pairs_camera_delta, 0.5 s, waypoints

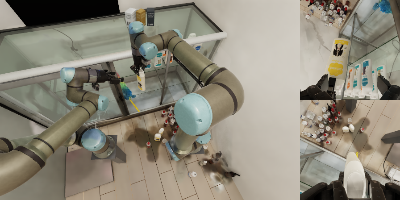R -65 -188 877, 0 52 85, -73 58 -36, 38. L -203 -153 839, 62 -12 77, -70 -54 47, 88. Camera 1631, 1 -52 -86

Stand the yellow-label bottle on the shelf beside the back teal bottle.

R: position x=+0 y=+0 z=+0 rotation rx=+0.0 ry=+0.0 rz=+0.1 grip=-38 | L: position x=+40 y=+68 z=-18 rotation rx=+13.0 ry=+13.3 rz=+11.8
